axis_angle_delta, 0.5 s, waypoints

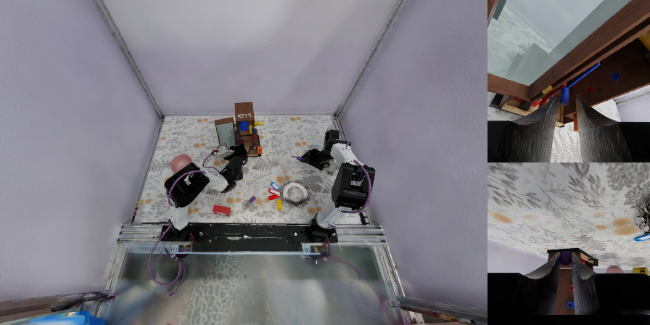R 361 -291 86, 25 27 -93, -89 45 -10, 18. L 407 41 145, 100 8 0, 6 -70 71, 25. Camera -173 -1 957, 51 2 -86, 1 -100 -2

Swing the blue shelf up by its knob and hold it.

right position: 4.7 6.3 5.2; rotation: -0.02 -0.86 0.50 27.5; gripper: 0.0
left position: 0.0 -3.2 1.3; rotation: 0.47 0.47 -0.74 1.1; gripper: 2.4
